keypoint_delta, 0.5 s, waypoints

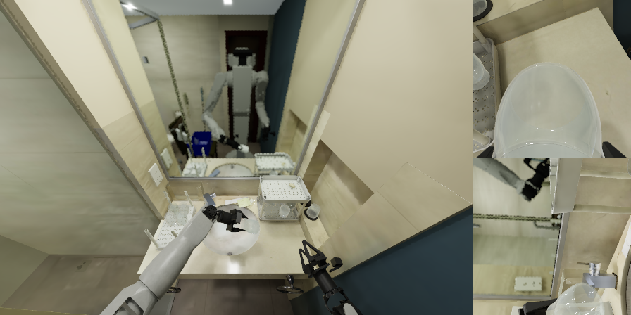R 296 686 220, -30 4 95, 7 100 -2, 89. L 44 728 345, 87 49 -5, -21 27 -94, 60. Base. Camera 983, 0 61 79, 100 0 0

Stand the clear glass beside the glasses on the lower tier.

R500500500500496500501505500 L608526476537408502521406477 B500500500
